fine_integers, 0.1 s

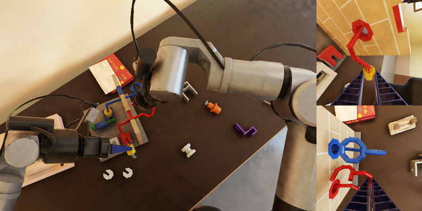R 445 -106 117, 23 13 -96, 13 -99 -10, 7. L 344 16 110, -21 -82 -54, -43 -42 80, 24. Camera 191 -20 810, 32 -14 -94, -39 -92 0
44505,-10603,11687,-29996,-1815,-3624,685,34367,1591,10985,20561,-5966,393,2399

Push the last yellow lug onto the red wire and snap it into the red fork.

44483,-10611,11682,-30000,-1814,-3612,0,35173,1529,11475,20546,-5934,515,0
